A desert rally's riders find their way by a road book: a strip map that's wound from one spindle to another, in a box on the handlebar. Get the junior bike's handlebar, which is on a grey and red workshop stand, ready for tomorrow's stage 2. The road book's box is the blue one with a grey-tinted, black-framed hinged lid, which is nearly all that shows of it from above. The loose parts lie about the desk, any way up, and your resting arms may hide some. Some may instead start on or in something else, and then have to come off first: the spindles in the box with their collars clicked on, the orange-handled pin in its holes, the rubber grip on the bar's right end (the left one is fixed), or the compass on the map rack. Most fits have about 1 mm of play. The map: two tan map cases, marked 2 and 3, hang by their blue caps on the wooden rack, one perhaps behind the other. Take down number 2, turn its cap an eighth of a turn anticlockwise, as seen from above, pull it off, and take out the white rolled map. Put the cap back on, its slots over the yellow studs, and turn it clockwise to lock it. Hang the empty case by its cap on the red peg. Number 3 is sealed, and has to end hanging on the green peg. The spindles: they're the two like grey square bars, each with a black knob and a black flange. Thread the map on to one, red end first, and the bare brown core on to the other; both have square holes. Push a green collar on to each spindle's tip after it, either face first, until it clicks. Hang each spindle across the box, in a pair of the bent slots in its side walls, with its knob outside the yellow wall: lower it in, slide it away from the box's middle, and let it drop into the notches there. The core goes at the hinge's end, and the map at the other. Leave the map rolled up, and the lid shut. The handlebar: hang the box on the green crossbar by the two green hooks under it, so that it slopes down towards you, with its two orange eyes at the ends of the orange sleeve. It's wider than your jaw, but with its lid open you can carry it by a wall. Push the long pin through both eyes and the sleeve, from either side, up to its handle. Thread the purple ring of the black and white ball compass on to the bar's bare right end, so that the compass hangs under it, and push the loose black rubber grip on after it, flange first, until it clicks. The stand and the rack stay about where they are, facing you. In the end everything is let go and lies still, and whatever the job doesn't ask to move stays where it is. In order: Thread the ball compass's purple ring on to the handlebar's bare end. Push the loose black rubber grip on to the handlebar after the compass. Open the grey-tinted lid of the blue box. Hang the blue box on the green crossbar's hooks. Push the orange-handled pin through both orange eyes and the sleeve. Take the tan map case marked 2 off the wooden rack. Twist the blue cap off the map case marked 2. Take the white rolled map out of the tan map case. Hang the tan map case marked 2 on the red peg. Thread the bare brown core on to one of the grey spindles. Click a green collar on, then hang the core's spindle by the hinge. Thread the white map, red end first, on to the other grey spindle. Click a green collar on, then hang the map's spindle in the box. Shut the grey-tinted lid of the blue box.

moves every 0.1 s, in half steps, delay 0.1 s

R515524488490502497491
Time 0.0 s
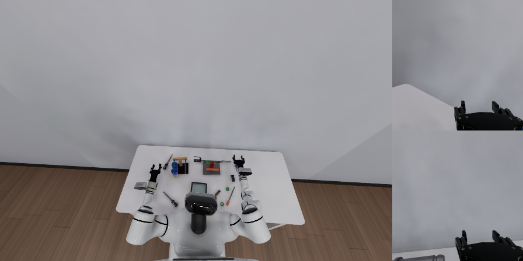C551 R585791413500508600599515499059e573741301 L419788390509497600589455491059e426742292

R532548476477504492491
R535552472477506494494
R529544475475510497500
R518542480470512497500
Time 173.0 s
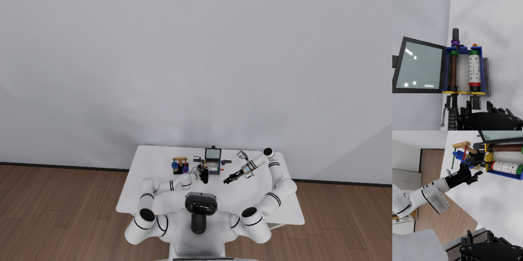C551 R546755342427562472558579522037e606701314 L507787379530575559497563422037e431726320

L494494497
L494500503
L496500502
hold
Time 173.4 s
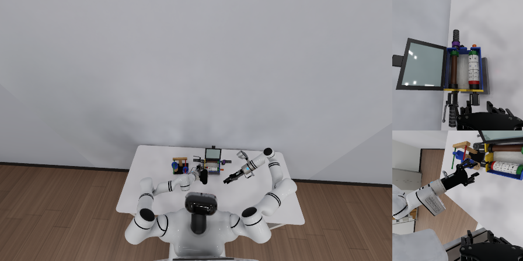C551 R546755342427562472558579522037e606701314 L506785378530575559497563422037e429725320

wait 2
R497486528512502503500
R494470555525506505500
R493470551525506505500
R495472549525504503500
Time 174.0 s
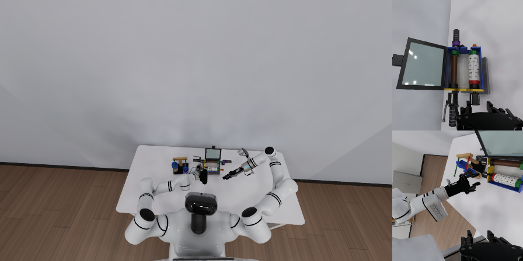C551 R545752349425563480557577529037e606699314 L506785378530575560497563422037e429725320

R496470557527506505500
R495472549525506505500
R493478549525506505500
R492478559527506505500
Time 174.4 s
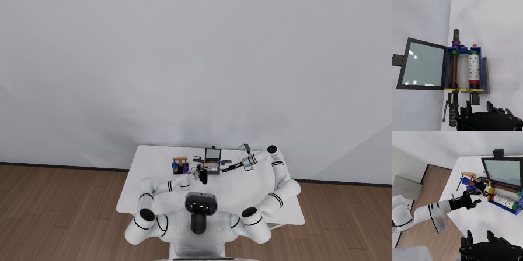C551 R544747358422562493555574539037e608698312 L506785378530575560497563422037e429725320

R493480551523504504500
R490486553523504504500
R485486566528506503500
R484488556525506503500
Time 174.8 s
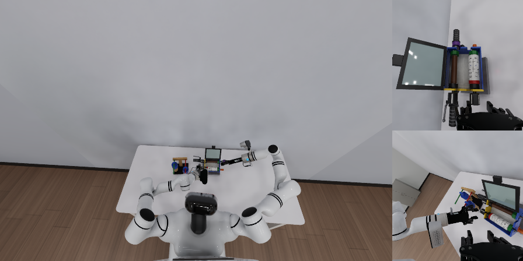C551 R542743372420560509555565552037e607699313 L506785378530575560497563422037e429725320

R484494554523504504500
R483500562526504501500
R480498560524504501500
R478498559525504503500
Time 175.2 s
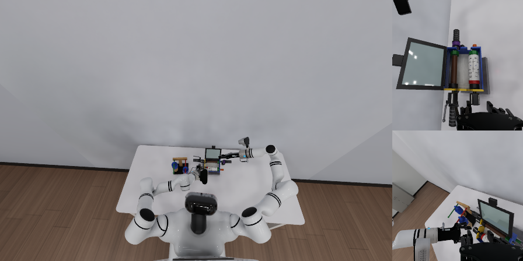C551 R539741384420556522556555561037e606701314 L506785378530575560498563422037e429725320

R481502564526504503500
R484504554523504504500
R487508544523504504500e480536502
R492512539523504504500
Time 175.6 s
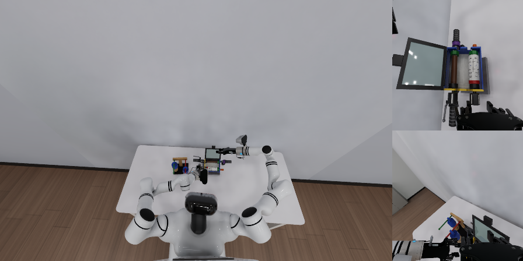C551 R536741396420550534557543570037e602706315 L506785378530575559498563422037e429725320

R493516531517504504500
R496512523511504505500
R500512516513504505500
R503516510513502505500
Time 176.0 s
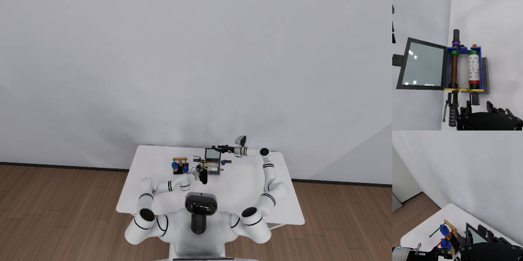C551 R535743402420544541558536573037e600711315 L506785378530575560498563422037e429725320

R505516506509502505500
R505514508509504505500
R505512508509504505500
R505514506509502505500
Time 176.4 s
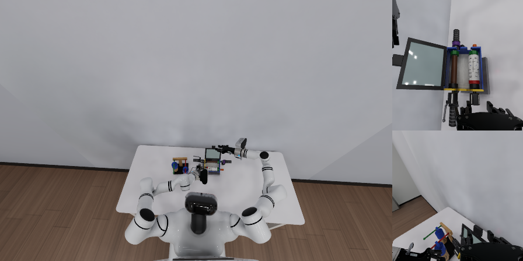C551 R536746404420538547558529576037e598716313 L506785378530575559498563422037e429725320

R505512506506502503500
R502508502
hold
hold
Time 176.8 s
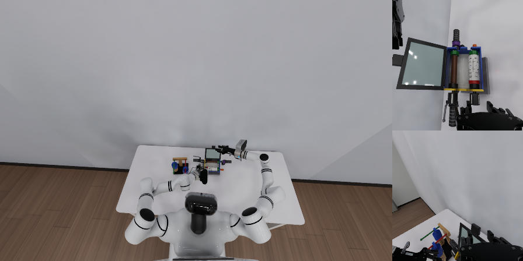C551 R536748405420535549558527577037e597718312 L506785378530575559498563422037e429725320

hold
R479510514
R457520529498502504500
R449520528
R454518521
R474504499511494491500
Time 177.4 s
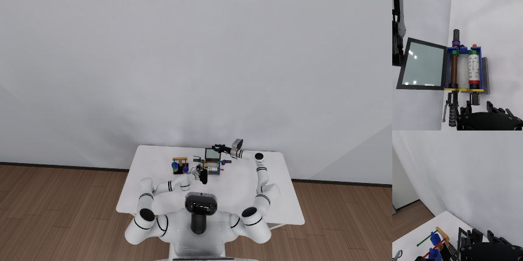C551 R530751410420533550559529575037e593719315 L506785378530575559498563422037e429725320

R487492477524488483500
R499490468530486481500
R505494467528488481500
R502494466528488483500
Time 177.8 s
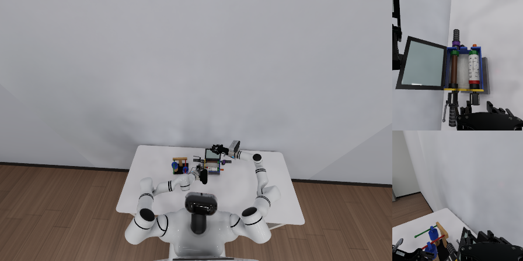C551 R527749406420534549555509583037e594721313 L506785378530575559498563422037e429725320

R500496464530488481500
R500498462530488481500
R500500462530486483500
R502504462528488483500
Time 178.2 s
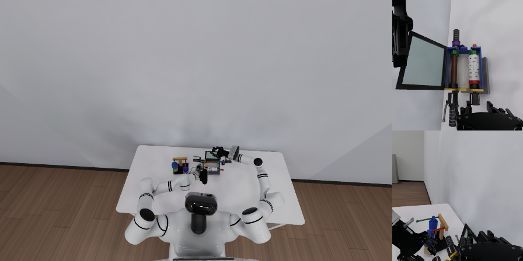C551 R527748399420534549546482587037e597724305 L506785378530575559498563422037e429725320

R500506460528488483500
R499508458528488481500
R499510458528488483500
R499514458528488483500
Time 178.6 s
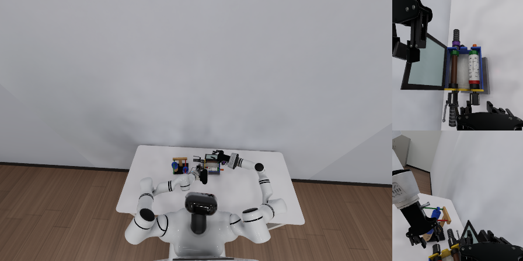C551 R527749392420534549535460585037e599727299 L506785378530575559498563422037e429725320

R499518458528488483500
R500522460528488483500
R500524460526488483500
R498528460528488483500
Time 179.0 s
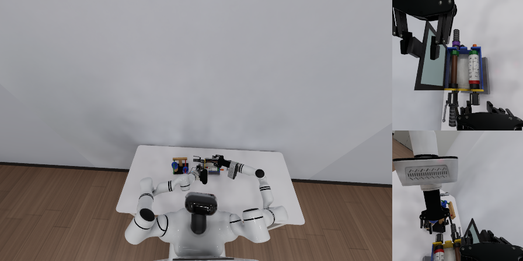C551 R527752384420534549520438576037e599731291 L506785378530575559498563422037e429725320

R498532462528488483500e480526460
R498536464526488483500
R497536468526488483500
R497538472526488483500
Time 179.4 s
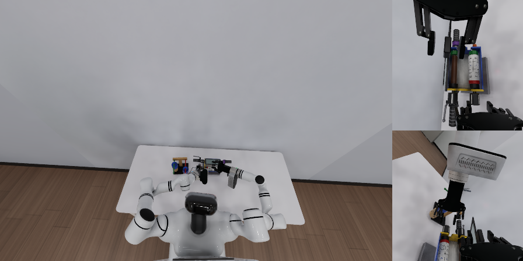C551 R527759376420534549501419558037e595735282 L506785378530575559498563422037e429725320

R497542472528488483500
R497544476527488485500
R498546478525488485500
R496544484525488485500
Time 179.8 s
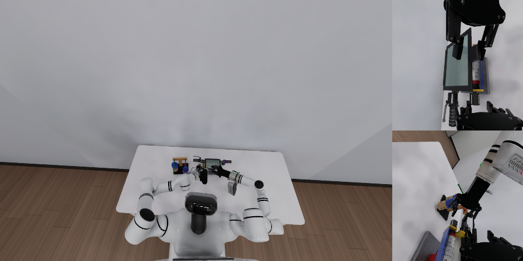C551 R527766372420534550486409540037e592738278 L506785378530575559498563422037e429725320

R497546488526488483500
R495544492526488483500
R497544494527488485500
R498540498527488485500
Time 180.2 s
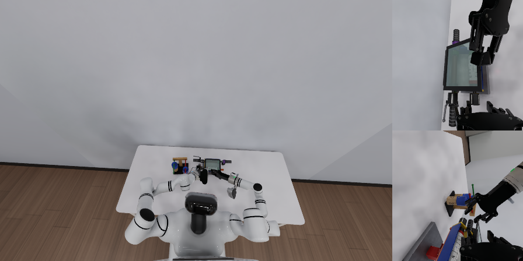C551 R526775370420534549471406518037e588741276 L506785378530575559498563422037e429725320

R496538504527488485500
R495534507528488483500
R497534508526488483500
R497532510526488483500
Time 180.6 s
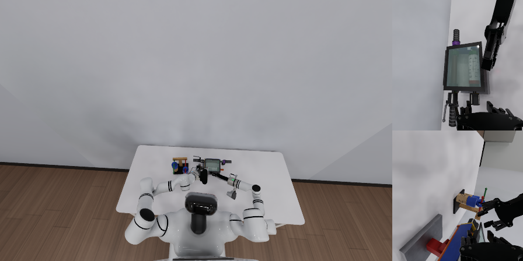C551 R527785370420534549456411491037e584742279 L506785378530575559498563422037e429725320

R497532512527488485500
R496528515527486485500
R496528515527486485500
R514504498515492492500
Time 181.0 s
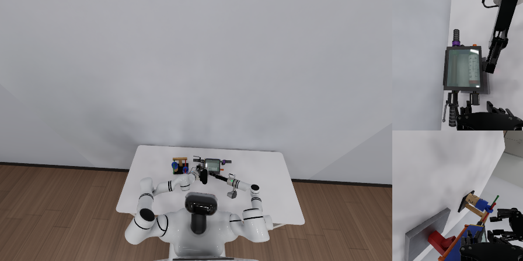C551 R527792373420535549446422468037e583743284 L506785378530575559498563422037e429725320

R532486478
R544482475
R540488478
R530488481
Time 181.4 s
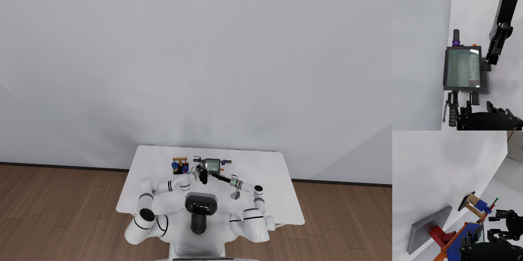C551 R531790371420534549446424464037e585742283 L506785378530575559498563422037e429725320

R519494490
R515494492
R515494490
R517494490
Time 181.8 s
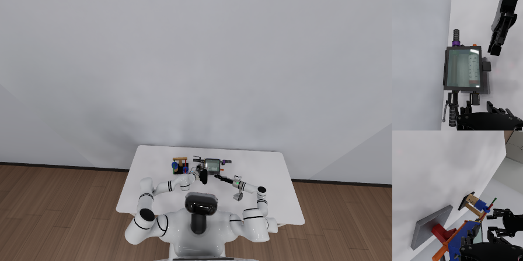C551 R536788368420534549446424464037e587741281 L506785378530575559498563422037e429725320

R515494490
R513494493
R513494493
R513494493
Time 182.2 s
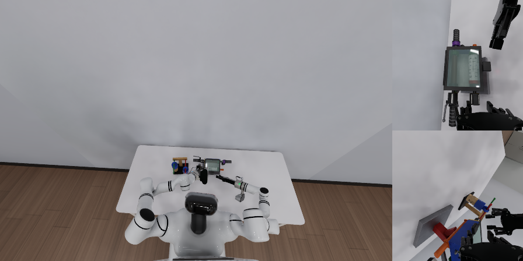C551 R539787366420534549446424464037e588740279 L506785378530575559498563422037e429725320

R510496495
R504498498
hold
hold
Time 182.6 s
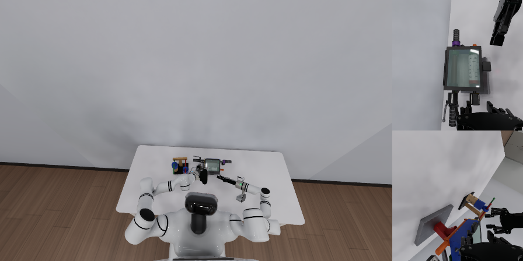C551 R540787365420534549446424464037e589740279 L506785378530575559498563422037e429725320

hold
hold
hold
hold
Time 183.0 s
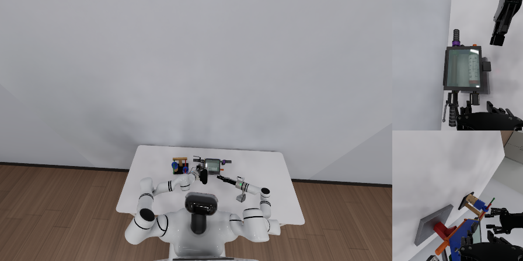C551 R540787365420534549446424464037e589740279 L506785378530575559498563422037e429725320

hold
hold
hold
hold
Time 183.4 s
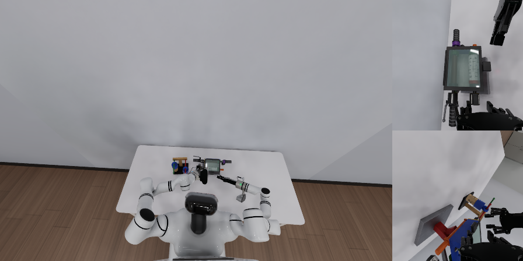C551 R540787365420534549446424464037e589740279 L506785378530575559498563422037e429725320

hold
hold
hold
hold
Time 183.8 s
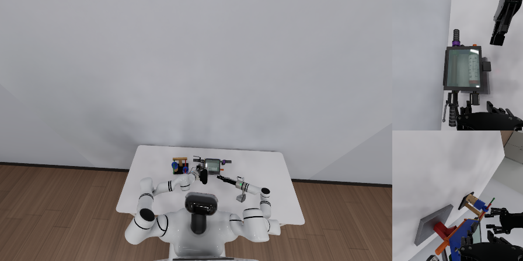C551 R540787365420534549446424464037e589740279 L506785378530575559498563422037e429725320

done
